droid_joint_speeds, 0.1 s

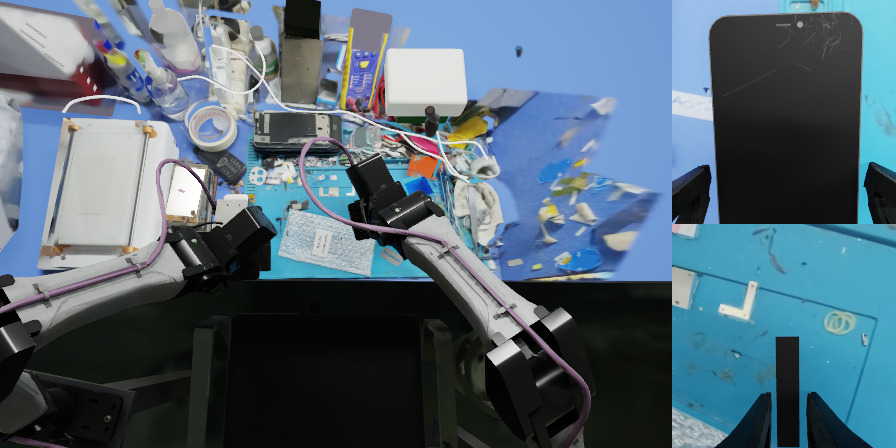R joints 41 142 113 -41 5 14, 429 -51 14, 31 15 -94, 44 -90 0, 18. L joints -41 114 65 -27 -15 -50, 321 178 13, 34 5 -94, 18 -98 2, 79. Camera 182 -27 818, 26 5 -97, 18 -98 0

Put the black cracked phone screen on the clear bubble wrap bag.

[-0.01, -0.01, -0.01, 0.01, 0.00, 0.01, 0.88, -0.01, 0.03, 0.04, -0.05, -0.03, 0.01, 0.20]
